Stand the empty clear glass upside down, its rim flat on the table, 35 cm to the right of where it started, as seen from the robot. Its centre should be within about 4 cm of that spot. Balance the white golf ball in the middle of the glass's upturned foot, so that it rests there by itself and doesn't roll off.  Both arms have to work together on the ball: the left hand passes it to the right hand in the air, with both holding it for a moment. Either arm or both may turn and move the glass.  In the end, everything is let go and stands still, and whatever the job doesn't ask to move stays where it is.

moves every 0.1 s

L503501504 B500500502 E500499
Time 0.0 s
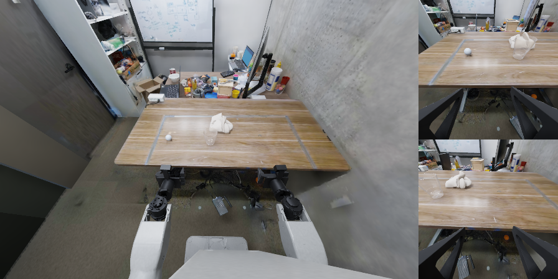C551 R576655326499537593600499502089e571645168 L454655326503537593600500497089e457644167 E500551

L508502509501502500500
L517503519502504499500
L523505527503506499500
L525504531504506499500
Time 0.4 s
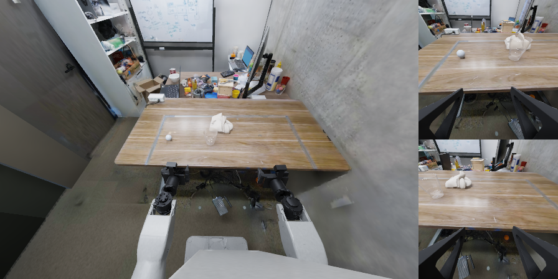C551 R576655326499537593600499502089e571645168 L460657332508535593600499492089e456647173 E500551

L524504532504506500500
L522504528503505499500
L522504528503505499500
L523504529504506499500
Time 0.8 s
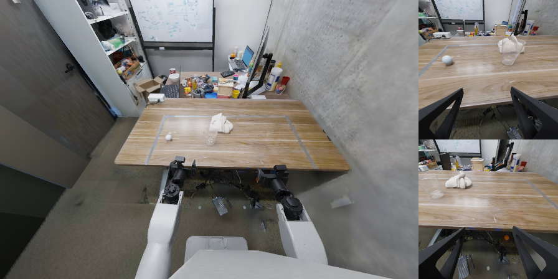C551 R576655326499537593600499502089e571645168 L469660342515531594599499485089e456650183 E500551

L523504527503506500500
L521503527503505500500
L523504529504506499500
L523504527503506499500
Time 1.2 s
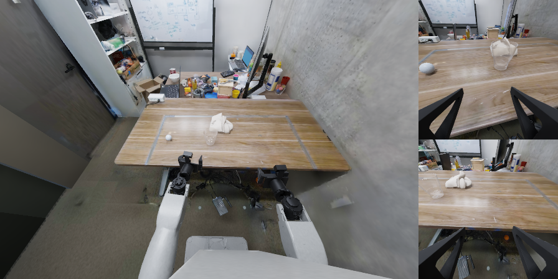C551 R576655326499537593600499502089e571645168 L478662352523527594597499477089e456652193 E500551

L522504528503505500500
L522503528504505500500
L521503526503505499500
L513500517502503499500
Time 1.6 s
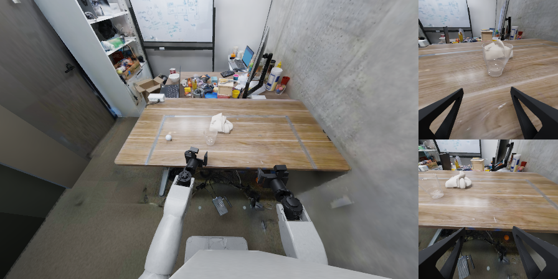C551 R576655326499537593600499502089e571645168 L485664361529523593596500471089e457654202 E500551

L511500514501502500500
L513501514501503500500
L513502514501503499500
L510499513502502499500
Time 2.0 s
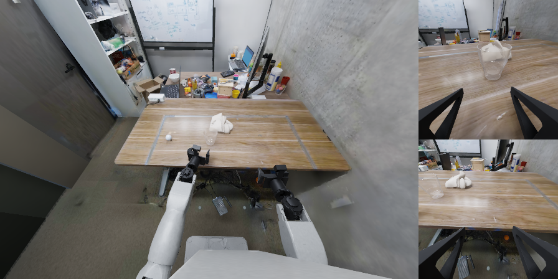C551 R576655326499537593600499502089e571645168 L489665366531521593595501468089e457654207 E500551

L509499510
L510500507501502499500
L509500507
L508499508501502500500
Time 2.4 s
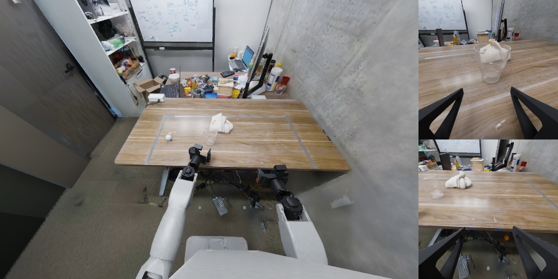C551 R576655326499537593600499502089e571645168 L491666368533520592594501466089e458654210 E500551

L508499508
L507498507
L505499504
L504499502
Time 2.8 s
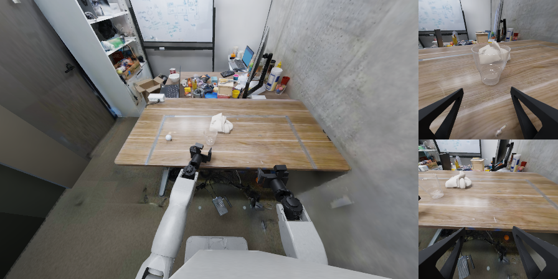C551 R576655326499537593600499502089e571645168 L492666370533520592594502466089e458654212 E500551

L504499502
L504499502
L504498502
L503498501
hold
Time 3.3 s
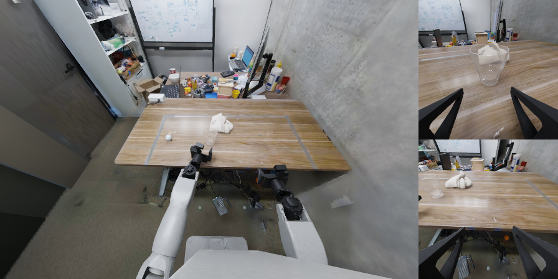C551 R576655326499537593600499502089e571645168 L493666370534520592594501465089e458654212 E500551

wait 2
L503500505
L504500509
L509500518
L512498526
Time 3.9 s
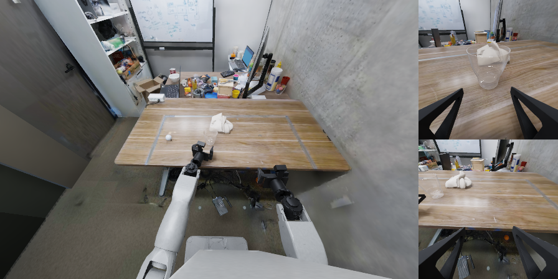C551 R576655326499537593600499502089e571645168 L495667374534520592594501465089e460654217 E500551

L515499532
L515499535
L509500524e499497526
L507500520e497496522
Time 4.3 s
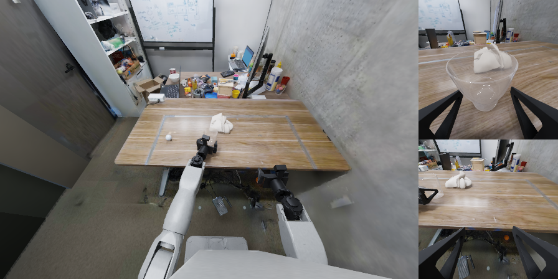C551 R576655326499537593600499502089e571645168 L502667385534519592594501465089e463653228 E500551

L505503521
L501506519
Re506499500 L502499515
Re506499500 L502498507
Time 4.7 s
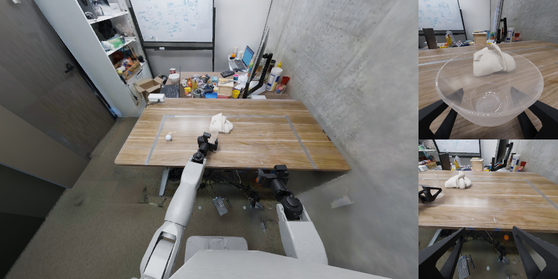C551 R576655326499537593600499501089e571645168 L502668391534520592594501465089e463651234 E500551

L501500502e496499503
L499501500500501500460e495500501
L499501499500501500460
L495501501500500500460
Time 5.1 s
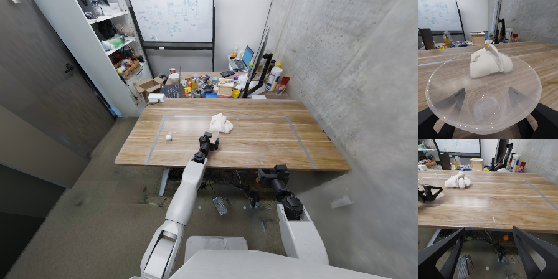C551 R577655326499537593600498502089e572645168 L505668391536519591593501464082e464651235 E500551

L495501501500499500460
L496501501500499500460
R497499502500500502500 L497499500
R496499504500500504500 L498496500
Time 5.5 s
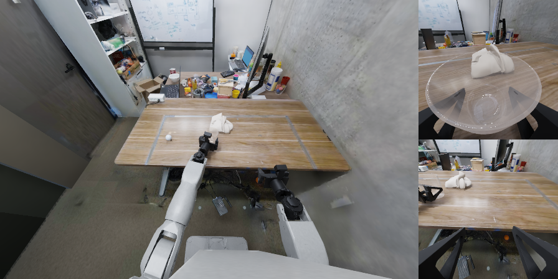C551 R576655326499537593600500502089e571645168 L504668392535519592593501464082e464651235 E500551

R490498508499500509500 L499491499499500496490
R486498512499500514500 L501487499498499493490
R481496516499499518500 L504484498498498488490
R479495518499499519500e484508521 L510482497498499484490e507500497
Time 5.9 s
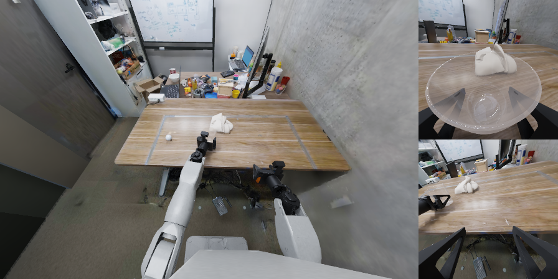C551 R569654331489537592598521503089e565647173 L501667391534521592594488468082e465652234 E500551

R479495520499500519500e487507522 L514481497498499481490e508500497
R480496520499499519500 L511482498498499481490
R480496519499499520500 L507484498498498481490
R477495519498499521500 L511484497498498480490
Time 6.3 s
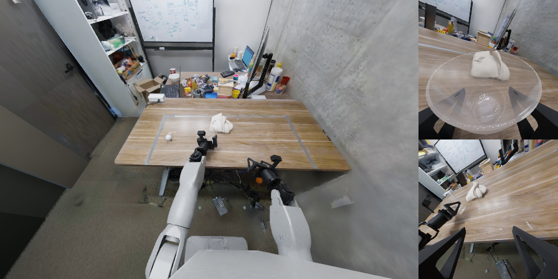C551 R561653338478534591588547504089e559650182 L502664390535518592589463473082e469652232 E500551

R477495519498500520500e493505520 L514483496498499480490e510500496
R477494519499500520500e501505519 L514482496498499480490e505500497
R482496518499498518500 L509482497498499481490
R483497519499499518500 L503484499498497481490
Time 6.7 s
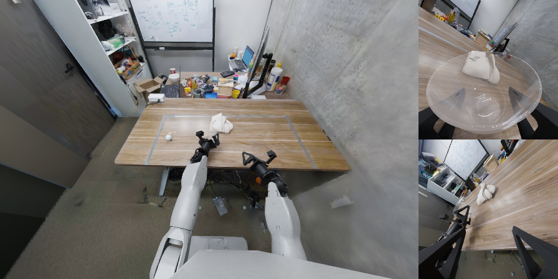C551 R554651345468528591571570503089e556651189 L505661389536514592576439479082e473652230 E500551

R477495520499499520500e491502520 L508483498498497480490e509499496
R475494519499499521500e498503518 L517482496498499480490e504500496
R480495518499499518500 L512481497499499481490
R485497519498500518500 L502483499498497481490
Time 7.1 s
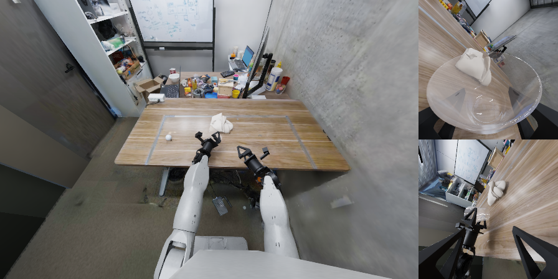C551 R545650351460520590551586504089e552652196 L508657387537510592560422484082e476651229 E500551

R478495519498499520500e493501518 L505484497497497480490e505500496
R474494519499499521500e500502517 L515481496498499479490e508499496
R488497511500499510500e503501510 L511483498501500489490e500500499
R496500511499501508500 L499487500500497490490
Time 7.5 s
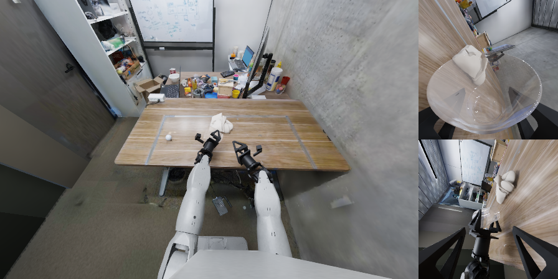C551 R536648358455510589527596503089e549652202 L509655386534508594541409492082e479651227 E500551

R495498507500500506500e500500506 L504487499501500493490e498500499
R489498508500499509500e504501507 L505487499501500491490
R488497509500499510500 L506485499501499490490
R491498511499500509500 L504485499500498488490
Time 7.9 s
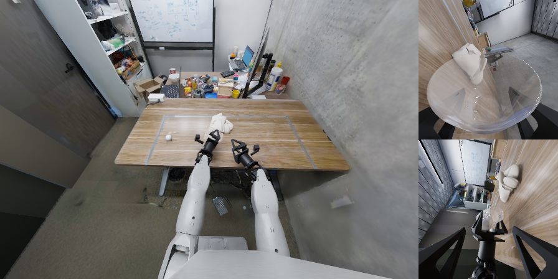C551 R533648361454505588514599502089e550652205 L509654386533506594529404496082e480651226 E500551

R492498509499500508500e515503508 L507485499500499488490e494501500
R491496507500500507500e525504506 L509485499501500490490e484503501
R497499505500499504500 L504486499502500493490
R502502505499500503500 L493488502501498495490
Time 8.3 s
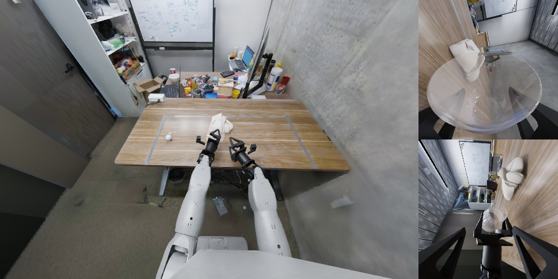C551 R531647363453501588505600501089e554653207 L510653385533505594518402499082e478652226 E500551

R498500505500500504500e519502505 L501486500501498491490e488501502
R493498505500500505500e522502506 L509483498500499486490e488502501
R497500503 L507485499501500490490
R507500503 L496486502501498494490
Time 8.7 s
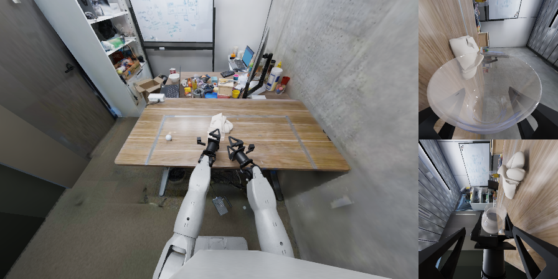C551 R528647365453499588499600500089e559654208 L512651384532504595505400503082e475652225 E500551

R503499501e513501502 L500487501502499496490e491501503
Re512501502 L504488500503500497490e490501503
L504489501503501499490
L497489503
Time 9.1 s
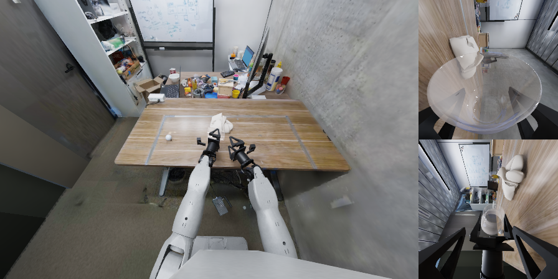C551 R529647365453500588500600500089e562654208 L513651384532503595502400503082e473652226 E500551

L500489502
L503490501
L502494501
L502497500
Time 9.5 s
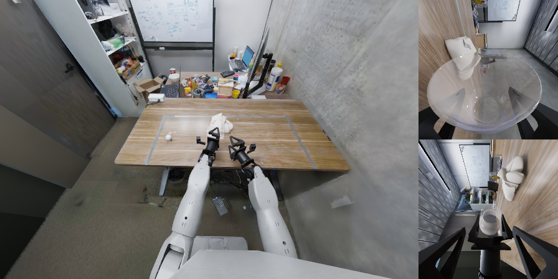C551 R530647365454500589500600501089e562654209 L512648385531501595501400501082e473652226 E500551

hold
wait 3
R498500504
R496501507
R492500515e507500517 Le484501503
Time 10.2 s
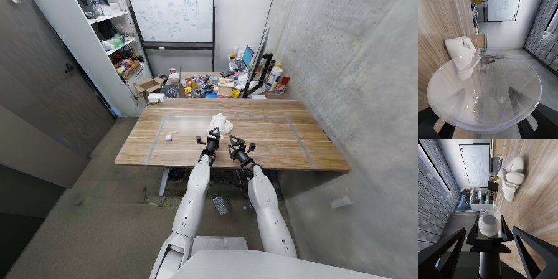C551 R530647366454500589500600501089e562654210 L512648384531501595501400501082e473652226 E500551

R488500521e508500523 Le480501504
R486500527 L498500501
R488499531 L490501502
R488499528
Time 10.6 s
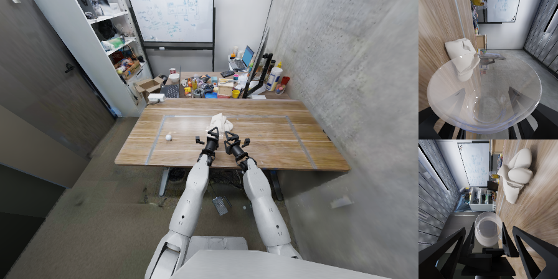C551 R524648376453500588500600500089e563653220 L511648385530501595501400501082e469652227 E500551

R487497524e502497526 L505501498e484500504
R490497516e507498519 L503500499e482500505
R495499510 L497500501
R502500505500500500460 L494500502
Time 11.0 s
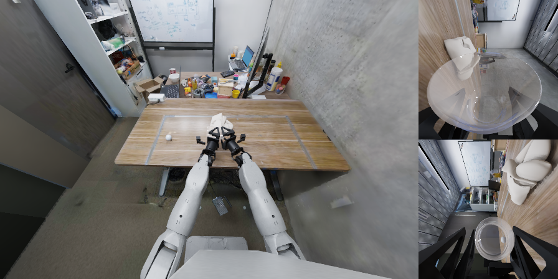C551 R519646383453499588500600501082e563652228 L511648385531501595501400500082e465653228 E500551

R501503501500500500460
R500501500500500500460 L505501499
R500499500500500500460 L503502499
R501500499500500500460 L503502499
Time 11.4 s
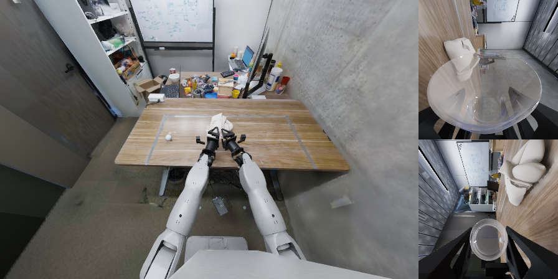C551 R519648383453500588500600500063e563652228 L511648385530501595501400500082e464653229 E500551

R500500499500500500460 L503502499
L502501499500501500514
L502501499500501500509
L501501499500500500508
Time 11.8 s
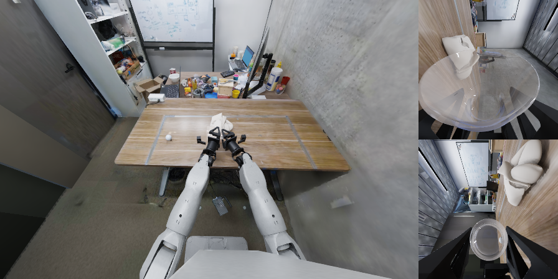C551 R520649383453501588500600499063e563652228 L513647384532500595501400500087e464653229 E500551

R500498500 L497501501
R500497500 L496502501
R500497500 L497502500
R500497500 L498502500
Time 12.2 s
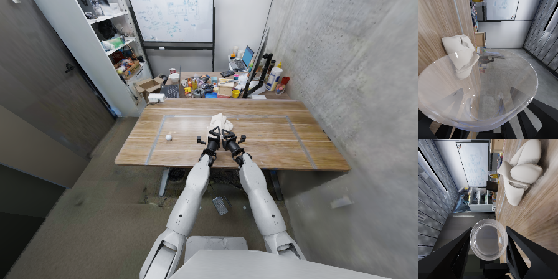C551 R520649383453501588500600499063e563652228 L513647384532500595501400500088e464653228 E500551

R500497500 L496502495
R500498500 L495502489
Re510500502 L491503477500500501500
Re512500503 L487506467499501502500
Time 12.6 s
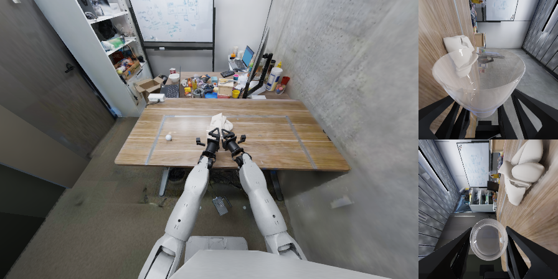C551 R519648383453500588500600500063e564652228 L511646379531500595500400500089e463653224 E500551

R503500501 L489507477
R506499503500500498490 L483508481499501505487
R505497502501499497490 L476505482500502509487
R511497502501498492490 L468505486501503514493
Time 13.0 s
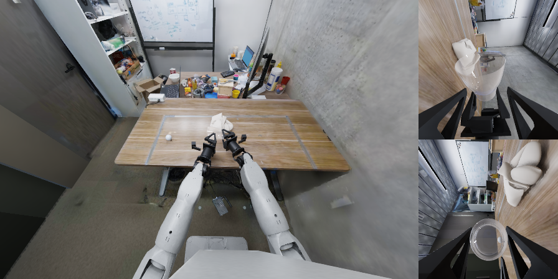C551 R520649383452502588504600500063e568652229 L505647371533502594509400499076e454654217 E500551

R518498502501497487490 L461512495499503518500
R527497504502497484490 L460512502499503520500
R531496505503497482490 L461506504500504520500
R531496504502497481490 L461504505500504520500
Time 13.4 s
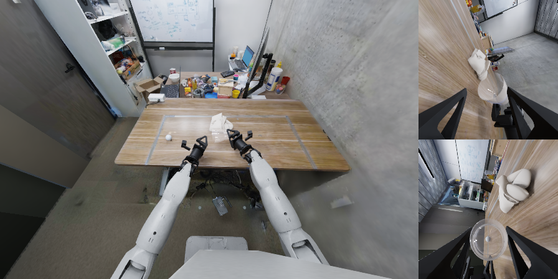C551 R531649384450513586527596501063e580651231 L490652371536512592535406499075e438651217 E500551

R530496503502497481490 L460505506500504520500
R529495504502496481490 L461506505500504520500
R529496504502496481490 L460506505500504520500e466488506
R519496503502498489490 L475504503499502512500e482493503
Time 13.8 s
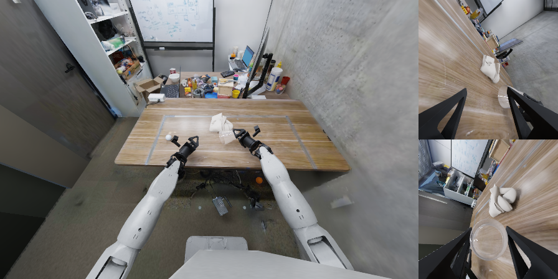C551 R542649385451524583551586505063e593648234 L475653374536521591558419496075e423647220 E500551

R519496503502498489490 L476504503499502511500
R522499503501497485490 L474507503499504515500
R518496503501498489490e517493505 L477506502500503512500
R523495505502499489490e518492505 L468503505500501513500
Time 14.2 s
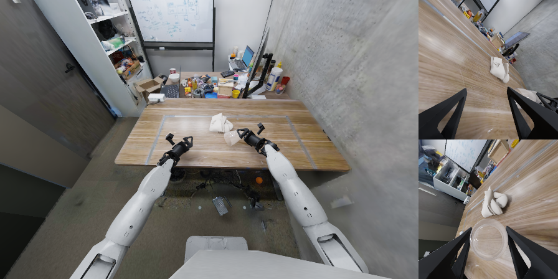C551 R550649386453532582564576508063e601645236 L466655375535528589570429494075e415643222 E500551

R525497504502499485490 L469505504500503516500
R515498501501498489490 L480505502499503512500
R521498503501498489490 L472505504499502513500
R527497505502498484490 L468506504499503516500e479487505
